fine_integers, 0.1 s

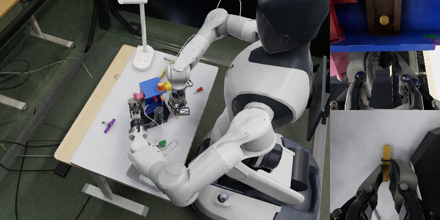R 328 -10 15, -9 22 -97, 92 40 1, 9. L 497 103 172, 48 -88 1, 0 -1 -100, 31. Camera 110 743 1244, 19 -51 -84, -94 -35 0
32834,-982,1549,-16057,-24623,-2044,888,49674,10312,17241,-4987,19332,-19462,3099

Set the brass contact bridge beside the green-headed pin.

32666,-1037,1806,-16055,-24604,-2027,0,49680,10318,17255,-4988,19336,-19459,3188
